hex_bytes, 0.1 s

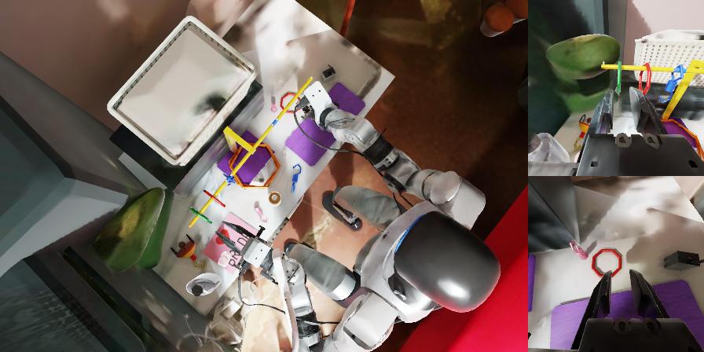R 116 1126 354, -44 70 57, 79 1 61, 23. L -87 961 13, -84 1 54, 54 -1 84, 19. Camera 1170, 0 99 14, 100 0 0

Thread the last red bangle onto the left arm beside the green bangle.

800800800800800800B678028037F2800800800C47
